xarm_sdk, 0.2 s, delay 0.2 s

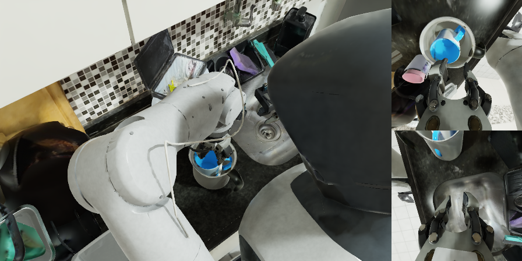R 338 -208 283, 10 56 -82, 99 -17 0, 27. L 311 5 315, -6 1 -100, -95 -30 5, 34. Camera 22 272 1107, 42 -30 -86, -58 -81 0
right.set_servo_cartesian([337.8, -207.8, 282.9, 180.0, -34.9, 80.2])
right.set_gripper_position(188)
left.set_servo_cartesian([310.6, 4.7, 315.0, 177.1, 1.5, -72.8])
left.set_gripper_position(242)

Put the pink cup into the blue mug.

right.set_servo_cartesian([337.8, -207.8, 283.0, 180.0, -34.9, 80.2])
right.set_gripper_position(190)
left.set_servo_cartesian([384.7, 86.3, 340.8, 177.3, 0.2, -55.1])
left.set_gripper_position(283)
